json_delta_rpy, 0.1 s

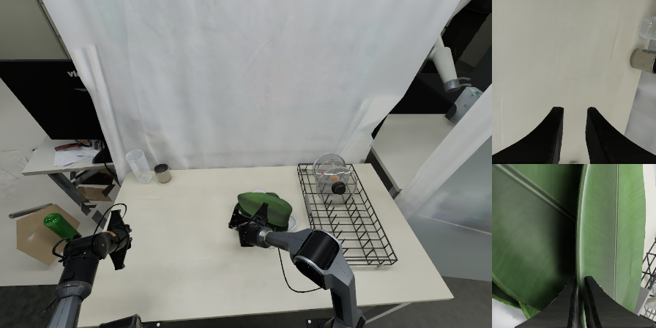R 374 -104 102, 63 -30 -71, 63 -33 70, 5. L 243 346 237, 57 11 -81, 80 14 58, 19. Camera -98 -7 913, 70 -3 -72, -2 -100 3

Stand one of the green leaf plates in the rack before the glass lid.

{"right": {"position": {"x": 1.9, "y": -1.3, "z": 8.6}, "grip": 0.00}}
